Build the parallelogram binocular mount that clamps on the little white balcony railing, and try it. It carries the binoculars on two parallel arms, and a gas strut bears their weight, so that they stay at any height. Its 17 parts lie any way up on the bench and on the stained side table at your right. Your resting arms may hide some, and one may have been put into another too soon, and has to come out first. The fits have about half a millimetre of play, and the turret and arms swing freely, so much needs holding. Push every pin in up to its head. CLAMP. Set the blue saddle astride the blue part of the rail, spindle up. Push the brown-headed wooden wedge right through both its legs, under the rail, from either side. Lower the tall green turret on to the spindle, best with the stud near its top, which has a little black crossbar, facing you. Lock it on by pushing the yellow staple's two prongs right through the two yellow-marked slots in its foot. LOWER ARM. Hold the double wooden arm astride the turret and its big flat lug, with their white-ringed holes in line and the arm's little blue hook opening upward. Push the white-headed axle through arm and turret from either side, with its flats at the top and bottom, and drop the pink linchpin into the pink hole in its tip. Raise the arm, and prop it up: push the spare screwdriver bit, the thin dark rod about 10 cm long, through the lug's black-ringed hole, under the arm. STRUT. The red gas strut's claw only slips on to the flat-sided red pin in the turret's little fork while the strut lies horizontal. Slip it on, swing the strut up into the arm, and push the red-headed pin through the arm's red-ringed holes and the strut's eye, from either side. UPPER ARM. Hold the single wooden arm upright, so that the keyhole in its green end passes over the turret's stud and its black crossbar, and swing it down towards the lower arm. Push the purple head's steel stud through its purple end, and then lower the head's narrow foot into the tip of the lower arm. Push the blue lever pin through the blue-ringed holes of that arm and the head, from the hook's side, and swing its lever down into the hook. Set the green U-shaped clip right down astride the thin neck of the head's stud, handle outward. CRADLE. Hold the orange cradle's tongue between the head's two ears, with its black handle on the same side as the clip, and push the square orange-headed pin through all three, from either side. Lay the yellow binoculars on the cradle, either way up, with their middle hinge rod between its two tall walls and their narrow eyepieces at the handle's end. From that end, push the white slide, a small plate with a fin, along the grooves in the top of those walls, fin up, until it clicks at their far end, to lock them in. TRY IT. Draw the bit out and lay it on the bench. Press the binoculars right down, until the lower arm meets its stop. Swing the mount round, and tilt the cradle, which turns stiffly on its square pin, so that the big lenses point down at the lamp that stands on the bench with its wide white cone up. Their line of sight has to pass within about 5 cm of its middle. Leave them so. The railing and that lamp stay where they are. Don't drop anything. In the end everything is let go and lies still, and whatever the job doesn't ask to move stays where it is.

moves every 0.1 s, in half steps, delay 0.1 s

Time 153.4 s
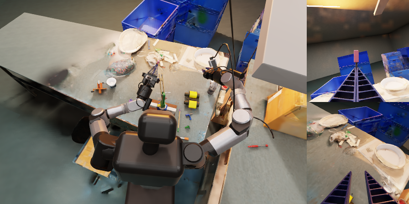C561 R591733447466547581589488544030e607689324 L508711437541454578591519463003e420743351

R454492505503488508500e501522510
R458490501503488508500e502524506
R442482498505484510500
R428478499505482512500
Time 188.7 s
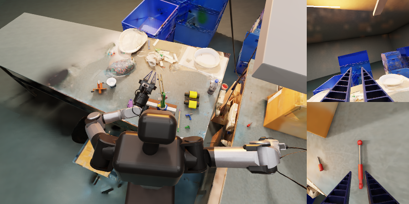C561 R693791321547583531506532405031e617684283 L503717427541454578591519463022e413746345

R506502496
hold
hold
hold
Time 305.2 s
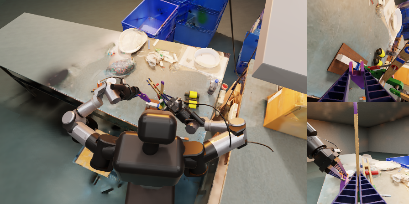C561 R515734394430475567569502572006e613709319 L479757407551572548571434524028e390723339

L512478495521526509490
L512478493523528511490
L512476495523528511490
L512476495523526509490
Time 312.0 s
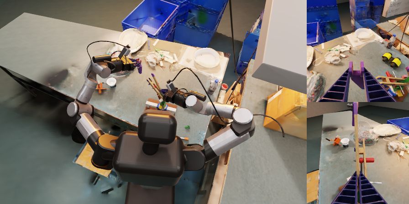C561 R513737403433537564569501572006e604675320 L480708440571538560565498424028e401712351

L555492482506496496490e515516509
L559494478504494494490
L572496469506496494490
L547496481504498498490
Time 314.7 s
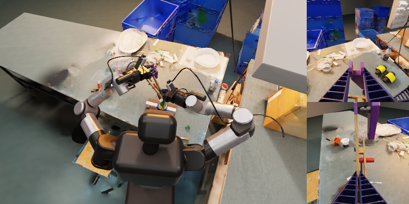C561 R513737403433537564569501572006e604675320 L503706427567527569573496431028e406719354

L493498492
L491498491
L491498491
L496498494
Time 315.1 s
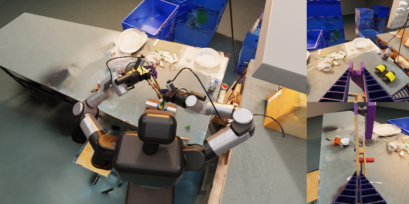C561 R513737403433537564569501572006e604675320 L501705425567527569572496431028e405719353

hold
hold
hold
L498500496
L493500492
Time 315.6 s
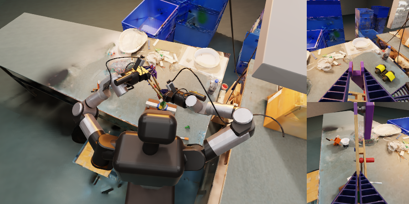C561 R513737403433537564569501572006e604675320 L501706425567527569572496431028e404719352

L491500493500498500490
L493500492
L493500492
L493500492
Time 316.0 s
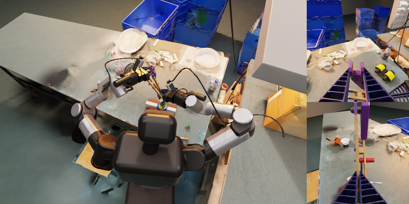C561 R513737403433537564569501572006e604675320 L499706423567527570573496432028e402719351

L496500494
hold
hold
hold
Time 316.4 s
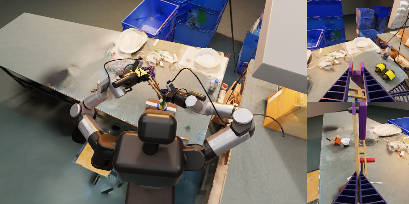C561 R513737403433537564569501572005e604675320 L499706422566527570573496432028e401719350

L498500496502500498490
L491500493504500494490
L494500494
R502500504
R502498504
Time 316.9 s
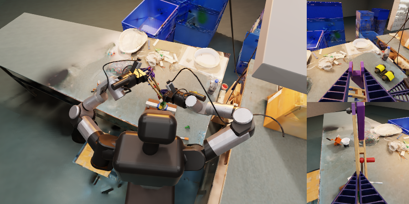C561 R512737403433538564569501572005e604675320 L497706421567524570573495432028e400720349

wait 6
R502500502500500500519
R502500502500500500519
R500496502502500500513
R498492502
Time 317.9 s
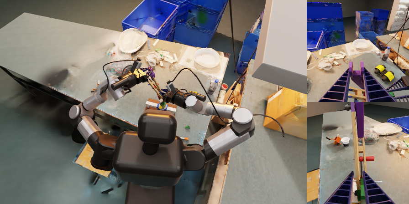C561 R513738403433538564569501572022e604675320 L498706421567523570573495432028e400720349

R498494502
R500496502
hold
hold
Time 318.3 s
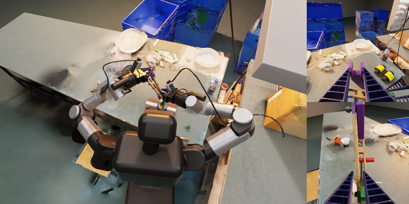C561 R513738403433538564569500572023e605676319 L498706421567524570573495432028e400720349

hold
R515490487504502506500
R530482472511502511500
R534482464511500513500 L497508510498500504490
R528486468509500513500 L493514518498502506490
R518490475507500510500 L493512516500500506490
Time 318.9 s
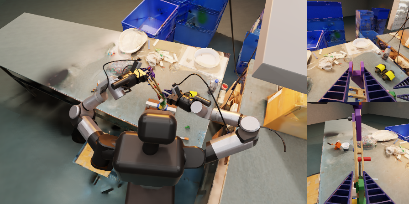C561 R519734398431527567570500572023e612682311 L497707423567525570573496431028e400720349

R507498486 L491512513
R500500494 L491514511
L489518513
L492510507
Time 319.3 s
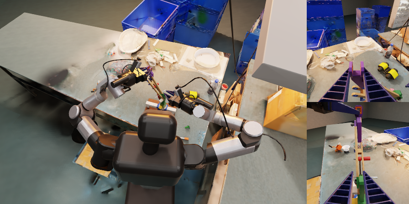C561 R521733396430524568570501571023e615685307 L495709425566526570573498432028e399720348

L494508504
L494510506
L493512509
L490512507
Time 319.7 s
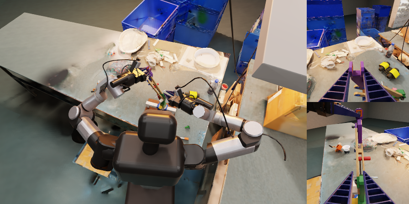C561 R520733396430524568570501572023e615685307 L494711426566526570573498432028e399721348

L492512507
L494506504
hold
hold
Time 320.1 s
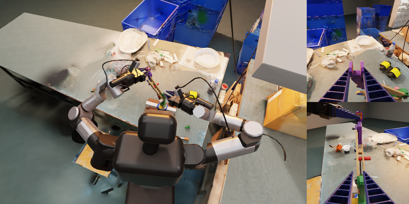C561 R520733396430524568570501572023e615685307 L493713427566526570573498432028e398722347

hold
L496504502
L492510505
L494508504
L494508504
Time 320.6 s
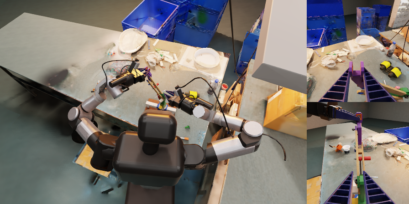C561 R520733396430524568570501572023e615685307 L492714428566526570573498432028e398723346

L494510504
L494510504
L498504502
hold
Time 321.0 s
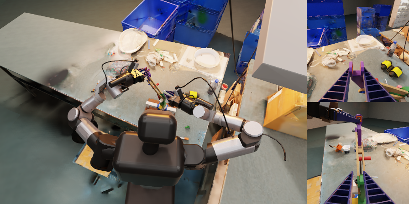C561 R520733396430524568570501572023e615685307 L492716428566526570573498432028e397724346

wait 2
L498504502
L496510506
L496512506498498500490
L496512504
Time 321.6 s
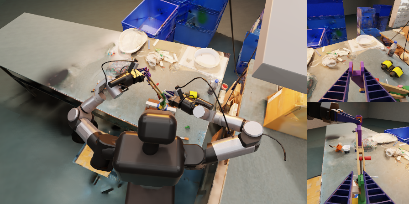C561 R520733396430524568570501572023e615685307 L491717429566526570573498432028e397724345

L496512504
L496512504
L498506502
hold
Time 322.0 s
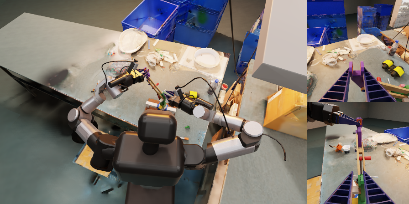C561 R520733396430524568570501572023e615685307 L490718430566527570574498432028e397725345

hold
hold
R479492521498498498513
R459484541498498498513
R455476545502498498507
